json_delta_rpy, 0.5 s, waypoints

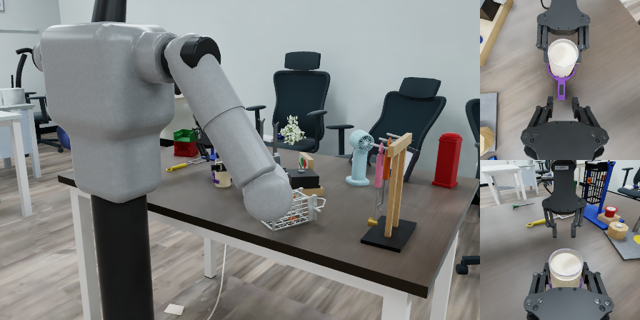R 382 -14 64, 49 84 -26, 86 -50 0, 51. L 425 60 73, -33 -56 -76, -86 51 0, 32. Camera -606 -781 417, 79 56 -26, 58 -81 0

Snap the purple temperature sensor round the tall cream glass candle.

{"right": {"position": {"x": 0.0, "y": -0.1, "z": 0.0}, "rotation": {"roll": 0.0, "pitch": -0.1, "yaw": -0.1}, "grip": 0.12}, "left": {"position": {"x": 3.9, "y": 5.1, "z": 9.9}, "rotation": {"roll": 0.6, "pitch": -0.4, "yaw": 0.7}, "grip": 0.45}}
